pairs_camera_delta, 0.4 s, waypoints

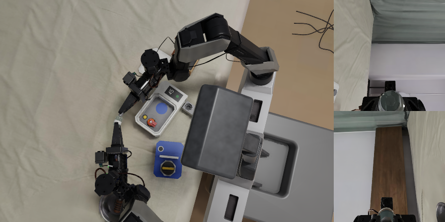R -144 0 787, -63 76 -14, -1 18 98, 12. L -157 49 777, -5 -98 18, 0 -18 -98, 24. Camera 1062, 0 -18 -98

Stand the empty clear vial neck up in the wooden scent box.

R: rotation rx=+0.2 ry=+0.2 rz=-0.1 grip=-12 | L: position x=+0 y=+0 z=+0 rotation rx=-0.4 ry=-0.1 rz=-0.4 grip=+18
